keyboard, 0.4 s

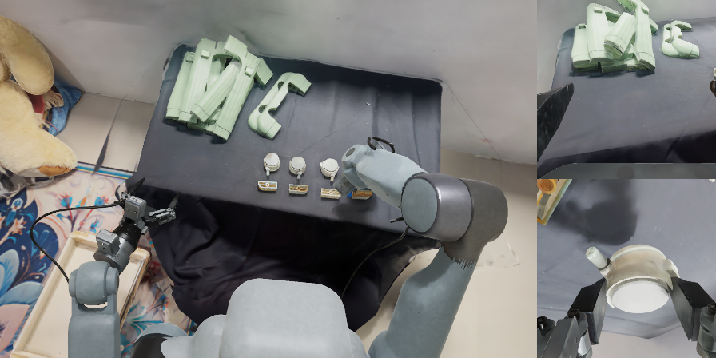R 310 1099 567, 27 84 47, -66 -19 73, 48. L -260 1006 453, 35 24 91, 93 1 -36, 101. Camera 1168, 1 91 42, 100 -2 0

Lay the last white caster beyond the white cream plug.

R> a9 f17 w1 k7 q9 l6 x14
